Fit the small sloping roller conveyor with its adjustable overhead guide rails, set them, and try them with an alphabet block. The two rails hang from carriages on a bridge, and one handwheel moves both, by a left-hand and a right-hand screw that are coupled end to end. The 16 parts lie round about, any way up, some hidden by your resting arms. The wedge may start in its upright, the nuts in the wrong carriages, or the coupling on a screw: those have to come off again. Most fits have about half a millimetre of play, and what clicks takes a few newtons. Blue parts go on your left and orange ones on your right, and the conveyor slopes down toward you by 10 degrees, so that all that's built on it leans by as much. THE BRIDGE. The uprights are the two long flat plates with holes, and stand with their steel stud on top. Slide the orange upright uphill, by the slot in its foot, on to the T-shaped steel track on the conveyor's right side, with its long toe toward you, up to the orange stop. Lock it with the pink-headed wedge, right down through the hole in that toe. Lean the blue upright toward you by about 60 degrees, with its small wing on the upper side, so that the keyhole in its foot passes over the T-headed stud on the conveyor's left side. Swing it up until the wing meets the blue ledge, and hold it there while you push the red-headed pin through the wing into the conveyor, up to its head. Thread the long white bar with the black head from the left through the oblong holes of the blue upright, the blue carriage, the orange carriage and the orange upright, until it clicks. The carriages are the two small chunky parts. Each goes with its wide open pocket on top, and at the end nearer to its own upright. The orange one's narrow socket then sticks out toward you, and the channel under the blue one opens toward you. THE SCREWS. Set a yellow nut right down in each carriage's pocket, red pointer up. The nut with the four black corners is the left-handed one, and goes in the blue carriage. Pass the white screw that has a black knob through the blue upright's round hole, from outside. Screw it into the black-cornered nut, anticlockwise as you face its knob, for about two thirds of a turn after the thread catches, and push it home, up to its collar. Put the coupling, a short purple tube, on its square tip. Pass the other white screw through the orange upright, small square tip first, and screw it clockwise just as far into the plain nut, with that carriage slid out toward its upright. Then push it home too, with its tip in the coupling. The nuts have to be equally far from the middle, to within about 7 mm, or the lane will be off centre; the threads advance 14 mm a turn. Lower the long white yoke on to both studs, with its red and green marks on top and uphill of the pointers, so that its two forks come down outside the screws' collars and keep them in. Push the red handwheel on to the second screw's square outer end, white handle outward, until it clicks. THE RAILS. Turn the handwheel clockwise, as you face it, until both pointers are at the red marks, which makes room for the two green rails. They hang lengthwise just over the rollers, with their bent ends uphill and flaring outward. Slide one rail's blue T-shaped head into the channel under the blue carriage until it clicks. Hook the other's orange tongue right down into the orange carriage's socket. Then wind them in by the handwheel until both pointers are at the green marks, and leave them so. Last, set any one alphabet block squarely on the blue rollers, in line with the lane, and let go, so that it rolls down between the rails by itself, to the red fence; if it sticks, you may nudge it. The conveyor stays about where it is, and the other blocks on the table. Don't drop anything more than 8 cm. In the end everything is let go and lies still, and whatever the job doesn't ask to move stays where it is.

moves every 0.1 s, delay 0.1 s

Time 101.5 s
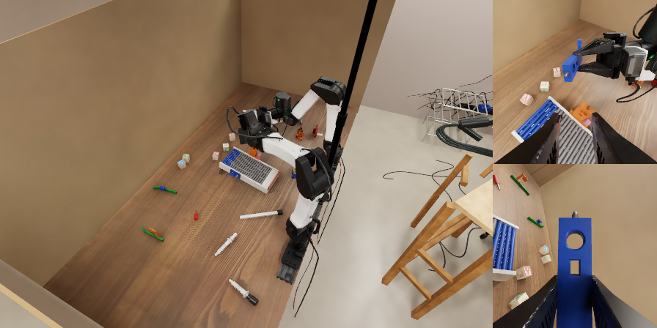C546 R499704523410500456480411541032 L502691493497549587599491508029

R510488477508492508490
R510486478508493508490
R509488481507494507490
R509490485506496506490
R508491488505497505490
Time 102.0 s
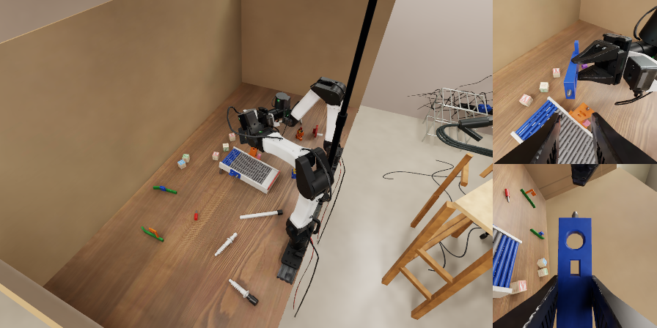C546 R499701516415497447483407532032 L503691493498549587599491508029

R507491489504497505490
R507490488504497505490
R507490488504497505490
R506489489504497505490
R506489492504498505490
